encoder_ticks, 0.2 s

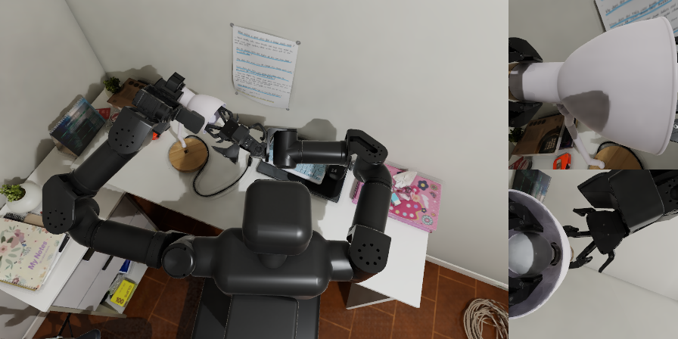R joints -87 -21 95 -108 -59 -9 -35, 444 219 307, 49 82 30, 74 -57 36, 54. L joints 67 102 97 -124 -11 15 -75, 495 306 338, 79 -4 -61, -50 53 -68, 49. Camera -164 47 1064, 47 1 -88, 3 -100 1
1062,1813,3123,822,1380,1946,1646,54,2805,3213,3153,636,1918,2215,1196,49

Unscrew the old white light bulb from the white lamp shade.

975,1810,3174,798,1500,2062,1601,43,2805,3213,3153,636,1918,2214,1197,30
